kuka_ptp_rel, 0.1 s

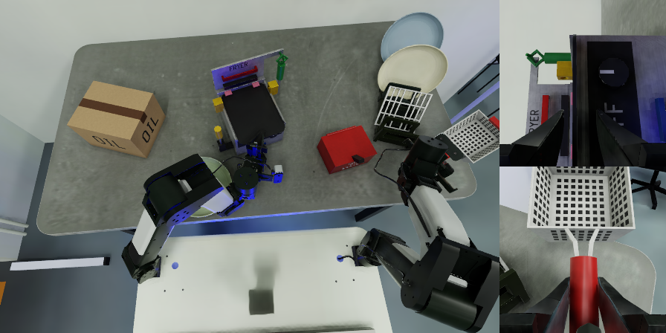R joints -24 63 23 6 34 23, 236 -516 121, 38 -79 -48, -90 -44 0, 22. L joints -57 127 44 81 -39 89, 350 -30 102, 95 -31 -2, -2 -1 -100, 26. Camera -38 14 801, 38 -1 -92, -5 -100 -2

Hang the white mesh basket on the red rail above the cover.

R: GRIP(0.0)
L: PTP_REL {A1 -0.97, A2 -0.78, A3 -0.14, A4 -1.37, A5 -0.91, A6 -0.95}
L: GRIP(27.2)
